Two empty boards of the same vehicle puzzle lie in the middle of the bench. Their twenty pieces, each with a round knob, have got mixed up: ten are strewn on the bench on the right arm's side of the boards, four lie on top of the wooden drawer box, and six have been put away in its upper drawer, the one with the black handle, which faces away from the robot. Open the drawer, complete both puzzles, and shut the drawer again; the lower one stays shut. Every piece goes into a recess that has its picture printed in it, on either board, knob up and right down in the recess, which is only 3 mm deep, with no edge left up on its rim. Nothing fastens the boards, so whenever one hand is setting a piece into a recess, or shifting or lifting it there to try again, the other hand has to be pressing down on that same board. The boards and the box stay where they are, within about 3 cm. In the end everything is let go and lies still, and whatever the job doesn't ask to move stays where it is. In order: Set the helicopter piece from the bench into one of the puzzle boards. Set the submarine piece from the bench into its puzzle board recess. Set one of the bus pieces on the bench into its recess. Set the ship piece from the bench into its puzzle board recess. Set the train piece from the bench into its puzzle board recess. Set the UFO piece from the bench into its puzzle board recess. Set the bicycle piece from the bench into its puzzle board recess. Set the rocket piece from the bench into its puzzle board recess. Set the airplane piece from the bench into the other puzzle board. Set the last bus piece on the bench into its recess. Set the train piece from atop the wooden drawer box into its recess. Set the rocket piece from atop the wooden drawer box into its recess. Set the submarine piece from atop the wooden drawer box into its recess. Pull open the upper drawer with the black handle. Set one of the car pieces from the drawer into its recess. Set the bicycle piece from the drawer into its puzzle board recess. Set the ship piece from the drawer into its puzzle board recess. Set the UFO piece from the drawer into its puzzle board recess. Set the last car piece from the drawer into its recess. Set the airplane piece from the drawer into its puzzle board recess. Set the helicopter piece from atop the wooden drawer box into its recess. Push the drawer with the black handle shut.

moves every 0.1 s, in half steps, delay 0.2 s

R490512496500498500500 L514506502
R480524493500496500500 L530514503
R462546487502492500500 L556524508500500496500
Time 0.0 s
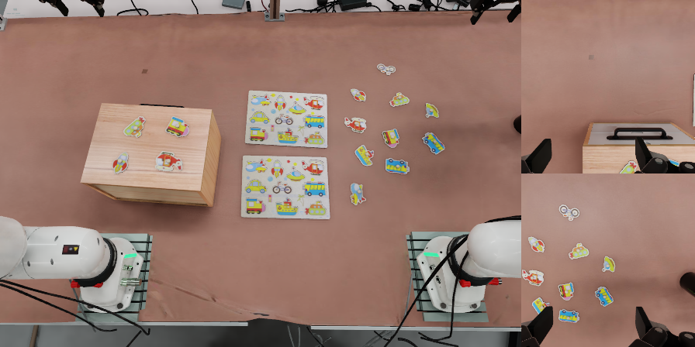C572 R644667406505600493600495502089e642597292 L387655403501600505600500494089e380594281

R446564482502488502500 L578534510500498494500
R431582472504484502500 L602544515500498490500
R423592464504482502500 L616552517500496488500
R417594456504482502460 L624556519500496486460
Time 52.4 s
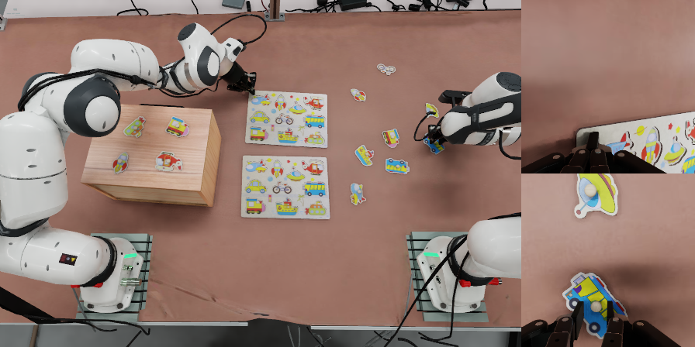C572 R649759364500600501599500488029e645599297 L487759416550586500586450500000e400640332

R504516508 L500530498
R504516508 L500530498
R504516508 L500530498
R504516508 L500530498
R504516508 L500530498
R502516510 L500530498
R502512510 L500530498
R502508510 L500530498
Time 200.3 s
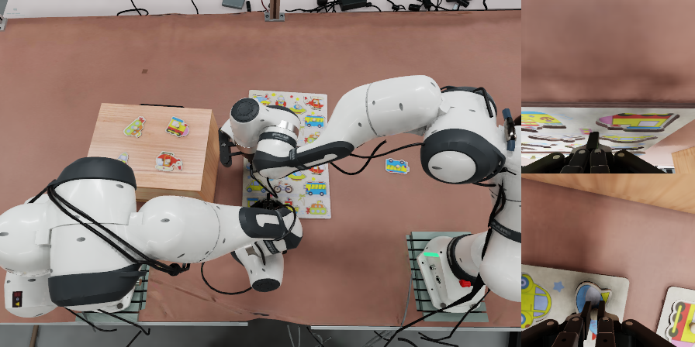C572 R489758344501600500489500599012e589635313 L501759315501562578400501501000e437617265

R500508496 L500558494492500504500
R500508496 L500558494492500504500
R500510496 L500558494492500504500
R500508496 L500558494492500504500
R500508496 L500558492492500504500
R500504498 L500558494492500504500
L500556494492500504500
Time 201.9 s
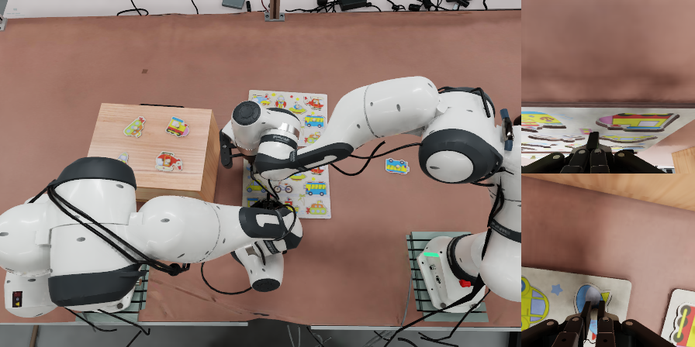C572 R489760343500600500489500599012e589635313 L501759315501562578400501501000e437617265

L500556494492500504500
L500558494492500504500
L500558494492500504500
L500558494492500504500
L500558494492500504500
R502500500500500500517 L500558494492500504500
R502500500500500500517 L500556494492500504500
R502500498500500500517 L500556494492500504500
R502500498500500500509 L500556494492500504500
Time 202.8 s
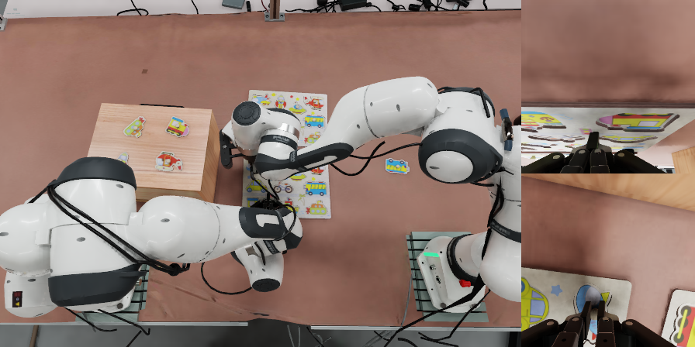C572 R489760343500600500489500599020e588635313 L501759315501562578400501501000e437617265

L500556494492500504500
L500556494492500504500
L500556494492500504500
R504500500 L500556492492500504500
R504500500 L500556494492500504500
R504500500 L500556494492500504500
R504500500 L500556492492500504500
R504500500 L500556494492500504500
R504500500 L500556494492500504500
R504484500 L500556494492500504500
R504468500 L500556492492500504500
R516442498498498498500 L500556494492500504500
R528418499498496498500 L500556494492500504500
R566412496498494498500 L500556494492500504500
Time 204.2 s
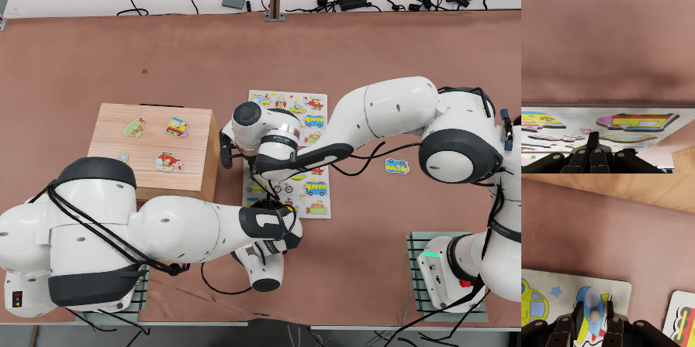C572 R488759343499600501489499599029e590634313 L501759315501562578400501501000e437617265

R600418493496492498500 L500556494492500504500
R630440490496488498500 L500554492492500504500
R644460488494488500500 L500554494492500504500
R646476486494488500500 L500554494492500504500
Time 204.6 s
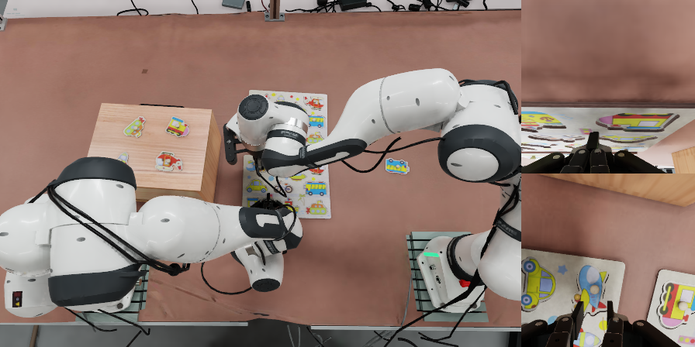C572 R497750345500600502487498599029e596625311 L501759315501562578400501501000e437617265

R645482482494488502500 L500554494492500504500
R641482482496488502500 L500554494492500504500
R635480482496488502500 L500554494492500504500
R635478484496488502500 L500554494492500504500
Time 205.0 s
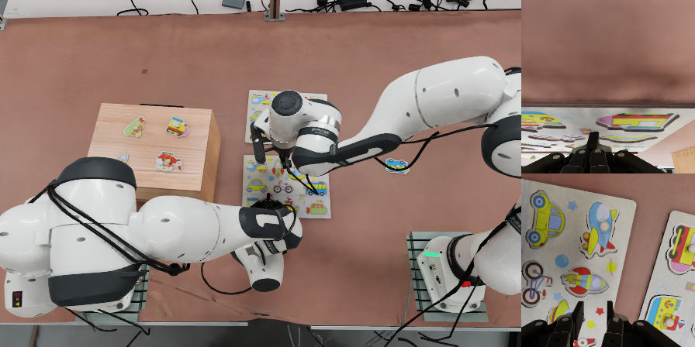C572 R516749345501600501484499599029e607615309 L501759315501562578400501501000e437617265

R630476488498488504500 L500554494492500504500
R630476490498488504500 L500554494492500504500
R630476492500488504500 L500554494492500504500
R628476492500488502500 L500554494492500504500
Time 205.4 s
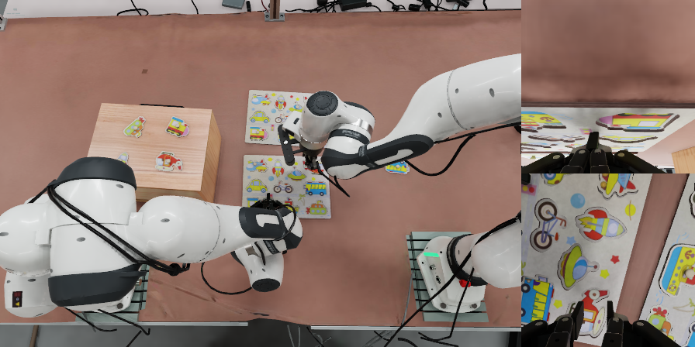C572 R539750343501600500479501598029e618606303 L501759315501562578400501501000e437617265

R626476494502488502500 L500554494492500504500
R626476494502488502500 L500554492492500504500
R624476495504488502500 L500554494492500504500
R626476498504488502500 L500554494492500504500
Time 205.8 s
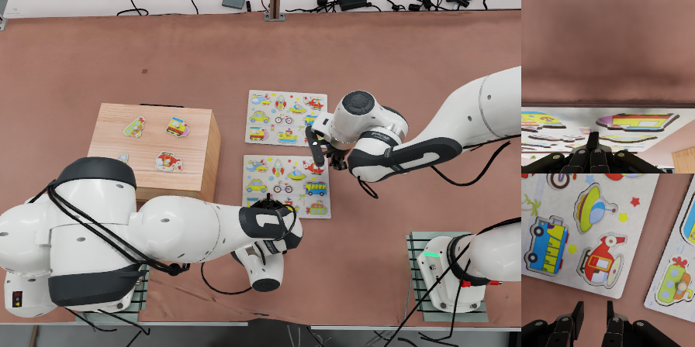C572 R559750342501600498476502597029e625600295 L501759315501562578400501501000e437617265

R626476500504486502500 L500554492492500504500
R624476501506486502500 L500554492492500504500
R624476503506486500500 L500554494492500504500
R624478505506486500500 L500554494492500504500
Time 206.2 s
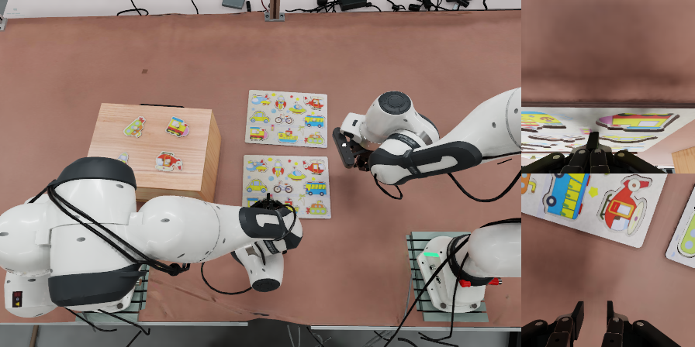C572 R579749341500600497472503596029e629596285 L501759315501562578400501501000e437617265

R624480507506488500500 L500554492492500504500
R612484509506488502500 L500554492492500504500
R602488509506488502500 L500554494492500504500
R580496508506488502500 L500554494492500504500
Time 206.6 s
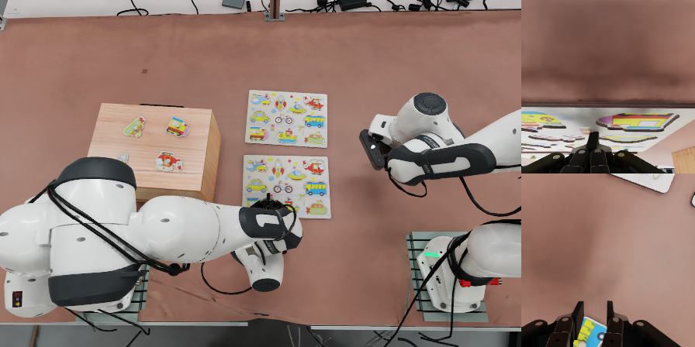C572 R599749341501600498468502595029e631594276 L501759315501562578400501501000e437617265

R564502508504490502500 L500554492492500504500
R542510509504490502500 L500554494492500504500
R526516511502492502500 L500554494492500504500
R510516512502492502500 L500556492492500504500
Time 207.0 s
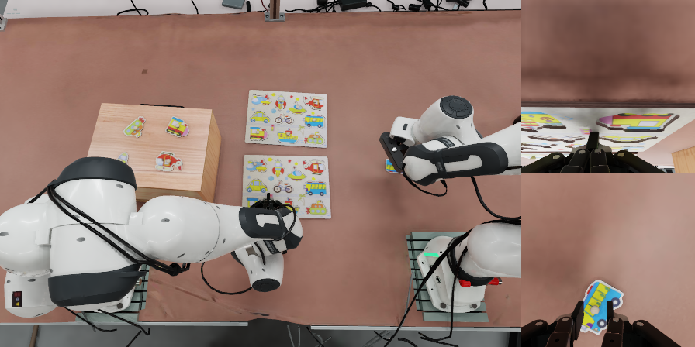C572 R611751340501600499466501594029e632593274 L501759315501562578400501501000e437617265

R500520512502492502500 L500556492492500504500
R492518514500492504500 L500556494492500504500
R490516514500494504500 L500556494492500504500
R488510514 L500556494492500504500
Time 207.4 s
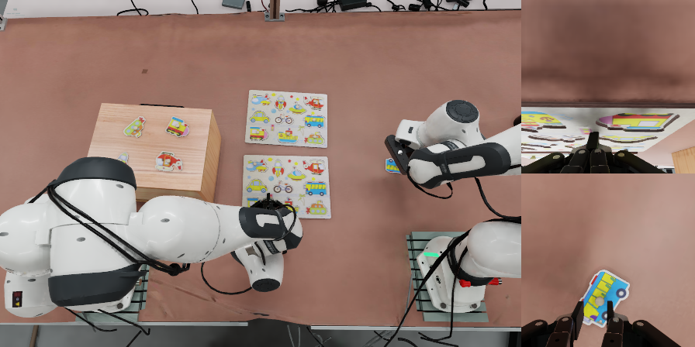C572 R614753340501600500464500593029e633593276 L501759315501562578400501501000e437617265

R488504516 L500556494492500504500
R490500516 L500556492492500504500
R489498518 L500556494492500504500
R489498518 L500556494492500504500
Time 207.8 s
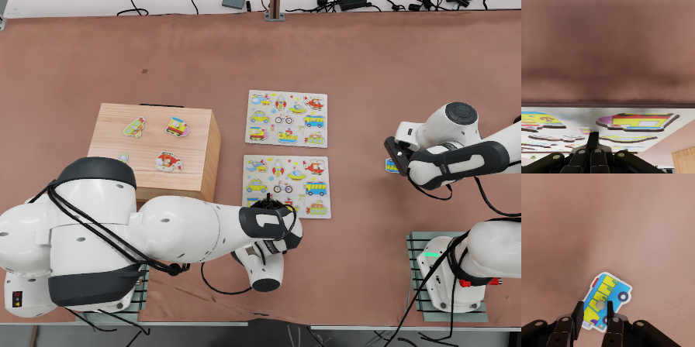C572 R614754340500600500464501593029e633594278 L501759315501562578400501501000e437617265

R489498518 L500556492492500504500
R489498518 L500556494492500504500
R489498518 L500558494492500504500
R490498516 L500558494492500504500
R492500514 L500558494492500504500
R492500510 L500558494492500504500
R494502506 L500558492492500504500
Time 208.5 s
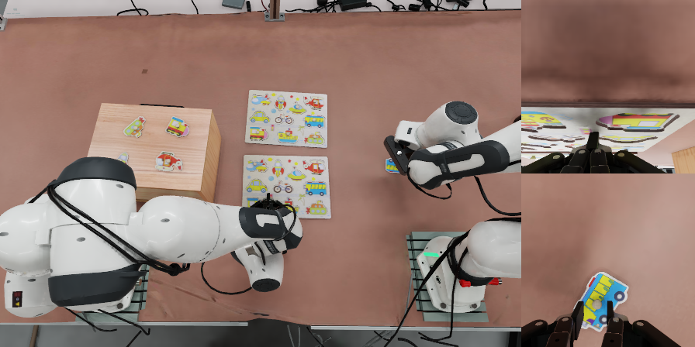C572 R613754341500600501463500593029e633594279 L501759315501562578400501501000e437617265

R496502504 L500556494492500504500
R496500502 L500556494492500504500
R496500504 L500556492492500504500
R496500504 L500556492492500504500
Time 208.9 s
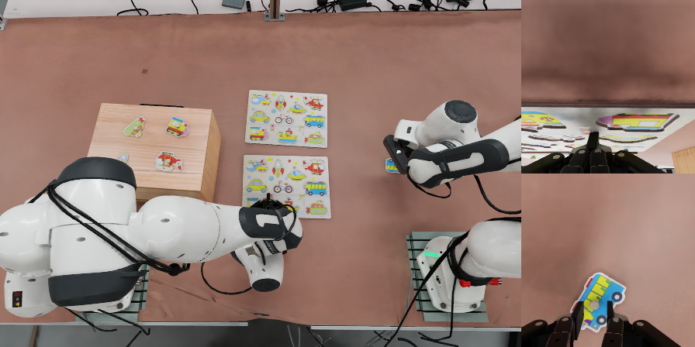C572 R613754341500600500463500593029e633594279 L501759315501562578400501501000e437617265

R496500504 L500556492492500504500
R496500504 L500556492492500504500
R496500504 L500556492492500504500
R496500502 L500556494492500504500
L500558494492500504500
L500558494492500504500
L500558492492500504500
L500558492492500504500
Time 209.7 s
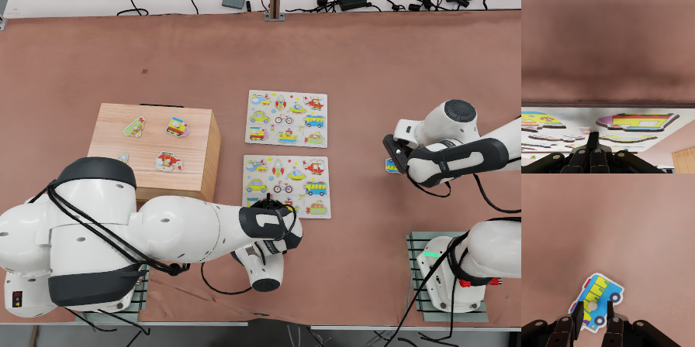C572 R612754342500600500462500593029e633594280 L501759315501562578400501501000e437617265

L500556494492500504500
R502508496 L500556494492500504500
R506516492 L500556492492500504500
R506516492 L500556492492500504500
R504520494 L500556494492500504500
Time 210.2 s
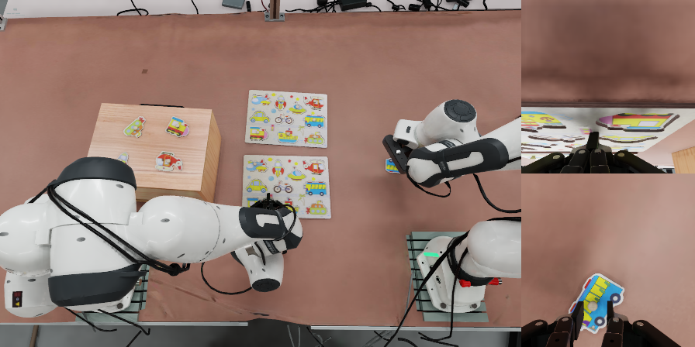C572 R612755342500600500461500592029e634594281 L501759315501562578400501501000e437617265

R500522496 L500556494492500504500
R498518496 L500556494492500504500
R498516498 L500556492492500504500
R498516500502506500500 L500558492492500504500
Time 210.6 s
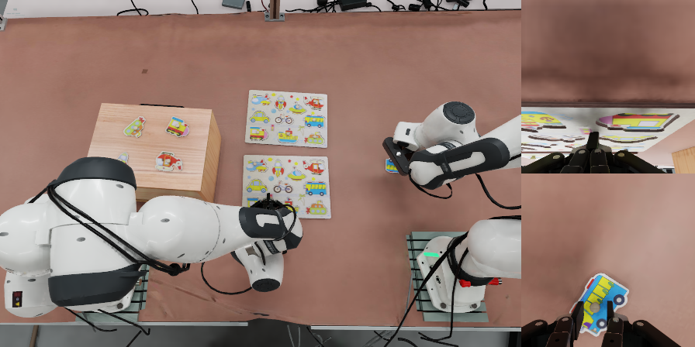C572 R613757341500600499460501592029e635595284 L501759315501562578400501501000e437617265

R500514502502506500500 L500558492492500504500
R500512502502506500500 L500558494492500504500
R498510502500506500500 L500558492492500504500
R498510502500506500500 L500558492492500504500
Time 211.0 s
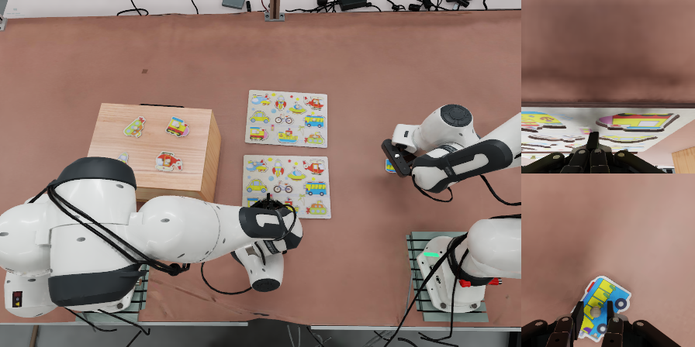C572 R613759341500600500460501592029e636596287 L501759315501562578400501501000e437617265

R496508502502506500500 L500556494492500504500
R496506500502506500500 L500556492492500504500
R496504498502506500500 L500556492492500504500
R494502498 L500556494492500504500
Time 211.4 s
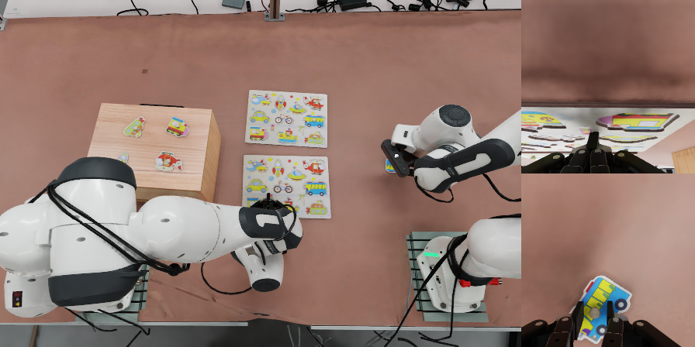C572 R614760341500600499460501592029e637596289 L501759315501562578400501501000e437617265

R494502496 L500556492492500504500
R494502496 L500556492492500504500
R494502496 L500556494492500504500
R494502496 L500556494492500504500
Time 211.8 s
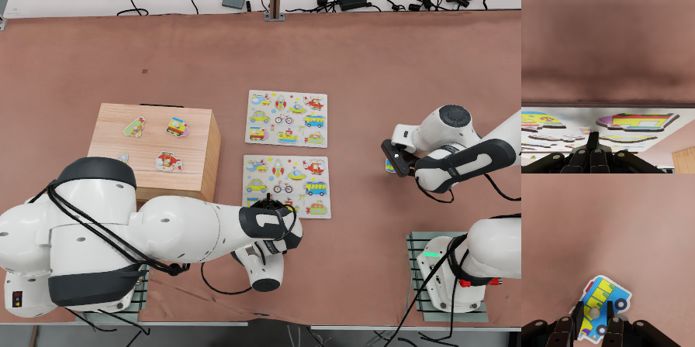C572 R614760341500600500460501592029e637596290 L501759315501562578400501501000e437617265

R494502496 L500556492492500504500
R494502496 L500556492492500504500
R494502496 L500556494492500504500
R496502496 L500558492492500504500
R498502496 L500558492492500504500
